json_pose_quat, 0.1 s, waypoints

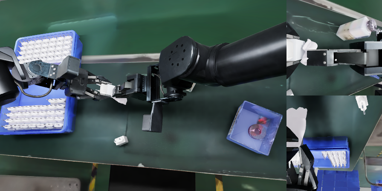R 324 2 185, 0 87 -49, -1 49 87, 9. L 337 48 176, 1 -66 -75, -100 0 -1, 36. Camera 160 -194 715, 28 20 -94, 5 -98 -19
{"right": {"position": [0.324, 0.002, 0.185], "rotation": [0.002, -0.002, 0.862, 0.507], "gripper": 0.009}, "left": {"position": [0.337, 0.048, 0.176], "rotation": [0.248, 0.661, -0.661, 0.254], "gripper": 0.036}}

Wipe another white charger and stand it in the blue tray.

{"right": {"position": [0.340, -0.001, 0.181], "rotation": [-0.002, 0.001, 0.866, 0.500], "gripper": 0.000}, "left": {"position": [0.334, 0.047, 0.177], "rotation": [0.252, 0.656, -0.665, 0.253], "gripper": 0.000}}
